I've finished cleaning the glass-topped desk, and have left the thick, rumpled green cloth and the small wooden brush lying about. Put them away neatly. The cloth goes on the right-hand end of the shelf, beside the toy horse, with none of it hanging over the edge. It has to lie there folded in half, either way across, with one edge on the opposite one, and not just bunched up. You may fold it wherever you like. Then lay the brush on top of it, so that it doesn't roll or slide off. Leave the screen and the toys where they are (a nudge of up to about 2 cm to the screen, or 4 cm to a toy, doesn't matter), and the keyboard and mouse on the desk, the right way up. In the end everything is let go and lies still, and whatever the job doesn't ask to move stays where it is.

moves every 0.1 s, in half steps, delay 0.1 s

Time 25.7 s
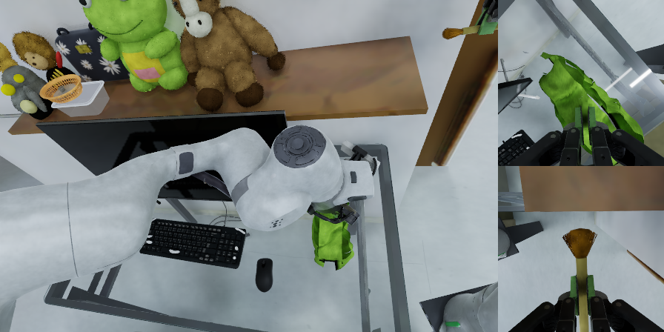C552 R596604385488599502514499599012e604565269 L516665327518597518565503424010e403568263

hold
hold
hold
hold
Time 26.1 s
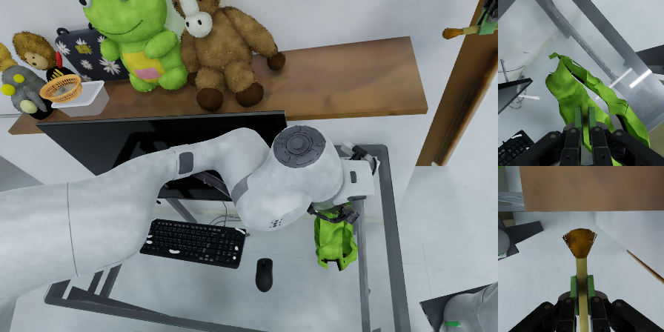C552 R596604385488599502514499599012e604565269 L516665327518597518565502424010e403568263

hold
hold
hold
hold
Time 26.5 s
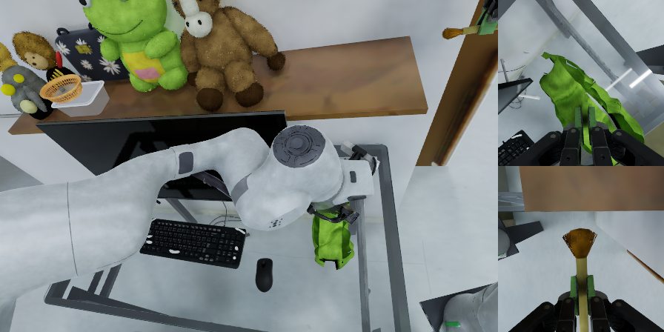C552 R596604385488599502514499599012e604565269 L516665327518597518565502424010e403568263

hold
hold
hold
hold
